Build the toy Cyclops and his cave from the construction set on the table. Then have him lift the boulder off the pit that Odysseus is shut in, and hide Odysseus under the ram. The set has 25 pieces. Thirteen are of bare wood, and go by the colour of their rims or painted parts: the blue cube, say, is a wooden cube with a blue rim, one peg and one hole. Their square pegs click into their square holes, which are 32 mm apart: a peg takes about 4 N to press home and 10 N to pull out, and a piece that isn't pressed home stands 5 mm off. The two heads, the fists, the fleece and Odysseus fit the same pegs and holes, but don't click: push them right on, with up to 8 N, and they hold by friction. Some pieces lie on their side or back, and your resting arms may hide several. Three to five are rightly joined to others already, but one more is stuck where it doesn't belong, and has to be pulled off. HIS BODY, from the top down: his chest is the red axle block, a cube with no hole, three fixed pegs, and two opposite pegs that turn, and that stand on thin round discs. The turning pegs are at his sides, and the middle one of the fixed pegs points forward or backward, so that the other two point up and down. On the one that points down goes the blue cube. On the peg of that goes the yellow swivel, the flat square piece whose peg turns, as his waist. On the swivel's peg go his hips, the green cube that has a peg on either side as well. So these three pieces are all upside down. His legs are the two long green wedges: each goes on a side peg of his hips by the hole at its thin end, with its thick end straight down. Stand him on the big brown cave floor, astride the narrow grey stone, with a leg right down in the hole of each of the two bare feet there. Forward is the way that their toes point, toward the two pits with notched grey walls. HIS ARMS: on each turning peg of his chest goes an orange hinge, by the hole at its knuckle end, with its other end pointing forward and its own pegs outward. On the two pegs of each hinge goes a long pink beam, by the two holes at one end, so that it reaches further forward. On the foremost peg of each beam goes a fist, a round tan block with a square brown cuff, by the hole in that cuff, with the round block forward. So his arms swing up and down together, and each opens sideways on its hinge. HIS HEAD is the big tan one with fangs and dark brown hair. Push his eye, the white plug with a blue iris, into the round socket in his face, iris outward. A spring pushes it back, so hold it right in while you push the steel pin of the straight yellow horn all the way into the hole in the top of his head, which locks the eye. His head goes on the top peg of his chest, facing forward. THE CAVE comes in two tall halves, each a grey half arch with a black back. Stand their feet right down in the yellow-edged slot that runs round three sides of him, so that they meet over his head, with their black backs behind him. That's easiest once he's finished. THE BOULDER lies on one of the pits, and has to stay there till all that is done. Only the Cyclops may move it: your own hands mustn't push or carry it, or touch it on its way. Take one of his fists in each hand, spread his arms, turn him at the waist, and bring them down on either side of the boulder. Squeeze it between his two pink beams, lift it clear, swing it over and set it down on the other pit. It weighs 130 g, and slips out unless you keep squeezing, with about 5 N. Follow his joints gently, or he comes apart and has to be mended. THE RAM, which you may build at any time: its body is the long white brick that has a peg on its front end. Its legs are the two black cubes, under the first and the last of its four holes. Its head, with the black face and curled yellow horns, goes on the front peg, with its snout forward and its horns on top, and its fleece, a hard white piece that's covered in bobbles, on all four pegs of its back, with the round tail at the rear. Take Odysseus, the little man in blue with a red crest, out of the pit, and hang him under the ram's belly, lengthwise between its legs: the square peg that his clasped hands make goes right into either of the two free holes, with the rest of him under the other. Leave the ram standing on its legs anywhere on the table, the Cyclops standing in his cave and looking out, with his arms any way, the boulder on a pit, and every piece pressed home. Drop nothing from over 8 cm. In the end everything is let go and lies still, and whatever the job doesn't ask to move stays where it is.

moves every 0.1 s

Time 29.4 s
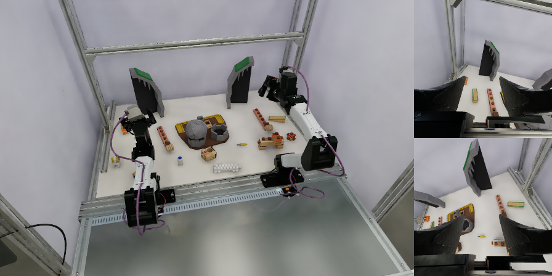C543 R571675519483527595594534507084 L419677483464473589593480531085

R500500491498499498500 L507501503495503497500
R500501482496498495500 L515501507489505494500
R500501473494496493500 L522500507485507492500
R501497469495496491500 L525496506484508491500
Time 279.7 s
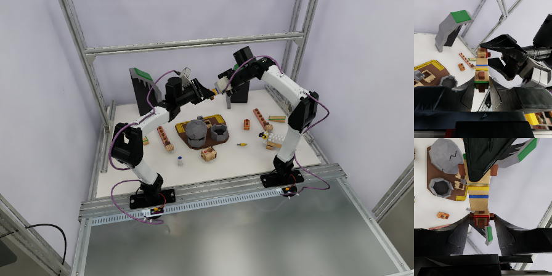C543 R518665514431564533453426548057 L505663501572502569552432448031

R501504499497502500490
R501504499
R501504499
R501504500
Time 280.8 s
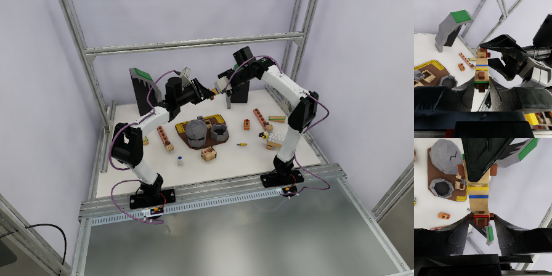C543 R518666514431565533454426549057 L505663501572502569552432448031

R501503499
R501503499
R501503499
R501503499
R501503499
R501503499
R501503500
R501503500
R501503499
R501502500
R501502500
R501502500
R501502500
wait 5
R501502500
R502502501
R502502501
R502502500
R501502499
R500502499
R500502499
R501502499
R501502499
R501502499
R501502499
R500502499
R500502499
hold
hold
hold
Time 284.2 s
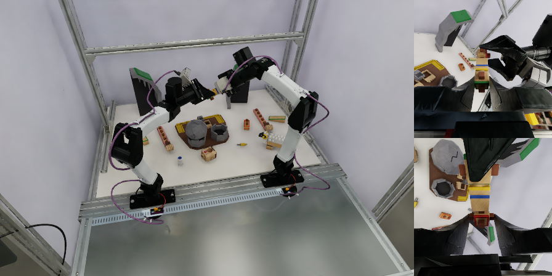C543 R518666513432565532454427550057 L505663501572502569552432448031

hold
hold
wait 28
R498500498
R496500496501499500490
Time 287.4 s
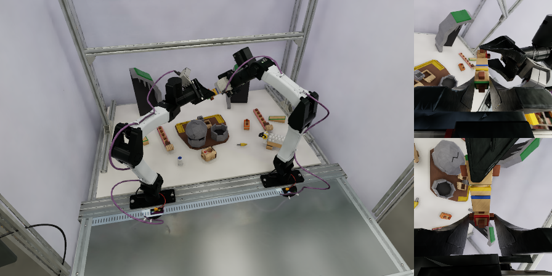C543 R518667513431565532454427550057 L505663501572502569552432448031

R494500494501498500490
R492499493
R491498493501497500490
R491498493501497500490
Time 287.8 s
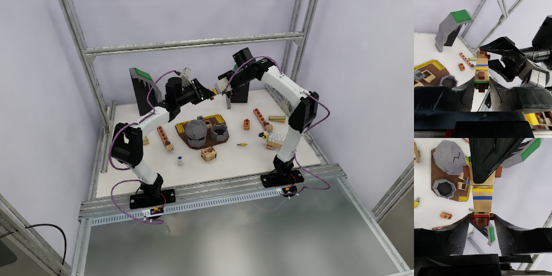C543 R518667512432566532453427550057 L505663501572502570552432448031

R491498493501497501490
R491498493501497501490
R491498493500497501490
R491498493500497501490
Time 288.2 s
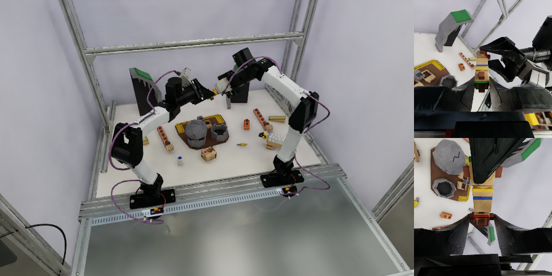C543 R518667512432566532453427550057 L505663501572502570552432448031

R491498493500497501490
R491498493500497501490
R491498493500497501490
R491498493500497501490
R491498493500497501490
R491498494500497502490
R491498494499496502490
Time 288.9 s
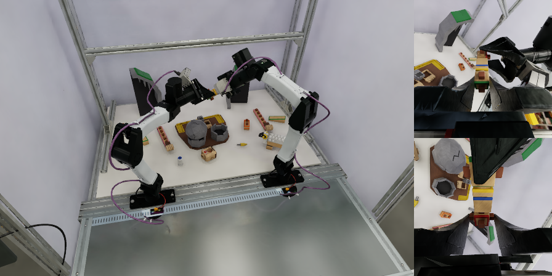C543 R518667512433566533453427549057 L505663501572502570552432448031

R492498494499496502490
R492498494499496502490
R492498494499496502490
R492498494499496502490
R492498494499496502490
R492498494499497502490
R493498495499497502490
R493498495499497502490
R493498495499497503490
R493498495499497502490
R496498498499498502490
R498498500499498503490
R500498502499499502490
R502498504
R504498506499500503490
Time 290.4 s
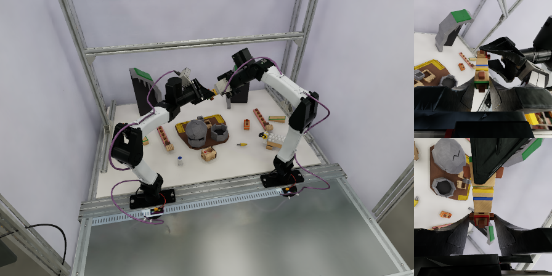C543 R518667512433566533452427549057 L505663501572502570552432448031

R506498508499501503490
R507498509
R507499509
R507499509
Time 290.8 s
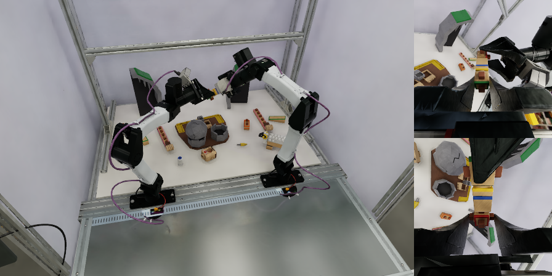C543 R518667512431566531453427550057 L505663501572502570552432448031

R507499509
R507499509500503500490
R507499509500503500490
R506499507
